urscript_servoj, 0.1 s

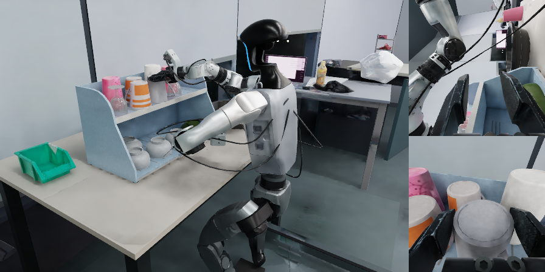R joints -90 -24 40 11 82 35 -53, 446 32 302, 96 24 -17, 24 -97 1, 67. L joints -50 59 -70 -4 55 -33 49, 198 -18 149, -4 -97 22, 12 -22 -97, 36. Camera -343 922 528, 49 -78 -37, -85 -53 0
servoj([-1.5635, -0.4263, 0.7018, 0.1998, 1.4311, 0.6194, -0.9337]) # right
rq_move(50) # right
servoj([-0.8686, 1.0223, -1.2267, -0.0682, 0.9574, -0.5782, 0.8593]) # left
rq_move(145) # left

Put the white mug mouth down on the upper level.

servoj([-1.5663, -0.4203, 0.7010, 0.2110, 1.4390, 0.6327, -0.9283]) # right
rq_move(111) # right
